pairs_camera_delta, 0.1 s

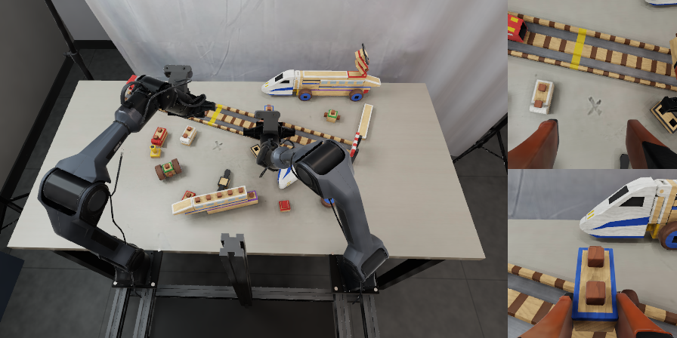R 50 -161 1040, 2 -60 80, 100 1 -2, 31. L -166 -169 869, 20 -3 98, 98 9 -19, 50. Camera 903, -2 -50 -86

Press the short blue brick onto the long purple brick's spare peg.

R: position x=-20 y=+18 z=-21 rotation rx=+1.1 ry=+2.7 rz=+1.9 grip=-14 | L: position x=+36 y=-12 z=+11 rotation rx=-0.9 ry=+1.1 rz=+0.0 grip=+2
